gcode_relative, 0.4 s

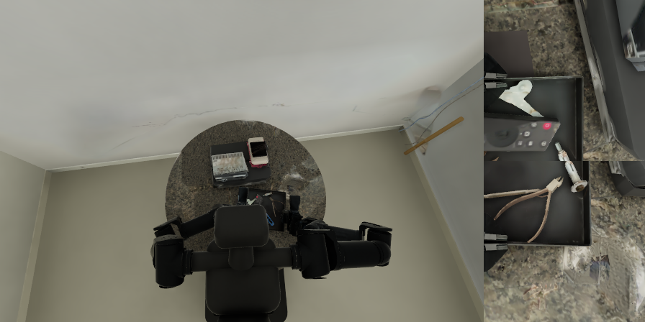R 220 -246 58, 41 4 -91, -13 -99 -10, 4. L 268 -27 55, 38 -17 -91, -21 -97 9, 4. Camera 14 -14 1385, 37 0 -93, -5 -100 -2

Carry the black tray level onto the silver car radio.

T1 G91 G1 X0.7 Y0.2 Z1.2 A0.0 B0.0 C0.0 S0.0
T2 G91 G1 X0.1 Y0.0 Z1.1 A0.0 B0.0 C0.0 S0.0
